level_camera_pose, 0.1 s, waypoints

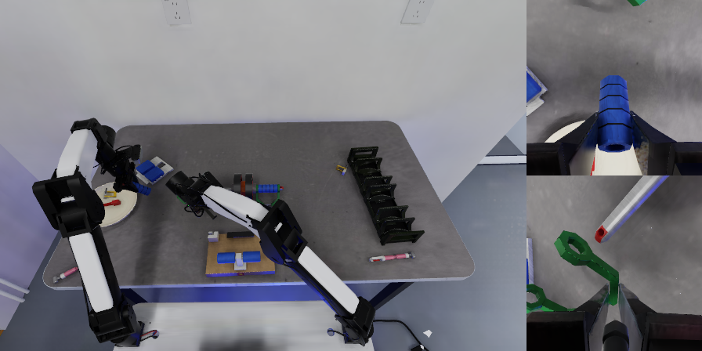R -233 754 521, -21 82 54, 65 53 -55, 8. L -435 696 538, 23 97 -2, 23 -7 -97, 28. Camera 815, 0 76 64, 100 0 0
R442688380479582554565553445008 L391674384523597498523493403028

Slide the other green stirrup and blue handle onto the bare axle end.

R439695382479582554565553446000 L397675387535594500519492402000
